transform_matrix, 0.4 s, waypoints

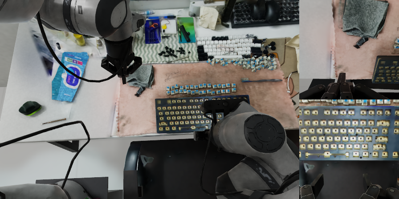R 193 -110 77, 20 -1 -98, 1 -100 1, 72. L 379 171 141, -35 -1 -94, 2 -100 0, 0. Camera 49 96 811, 35 -1 -94, -4 -100 -1
right matrix: 0.981 0.008 0.196 0.193 0.011 -1.000 -0.012 -0.110 0.196 0.013 -0.981 0.077; gripper: 0.072
left matrix: 0.936 0.021 -0.350 0.379 0.020 -1.000 -0.006 0.171 -0.351 -0.001 -0.937 0.141; gripper: 0.000

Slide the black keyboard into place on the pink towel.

right matrix: 0.984 0.004 0.177 0.187 0.003 -1.000 0.006 -0.109 0.177 -0.005 -0.984 0.078; gripper: 0.073
left matrix: 0.935 0.021 -0.355 0.380 0.019 -1.000 -0.007 0.169 -0.355 0.000 -0.935 0.139
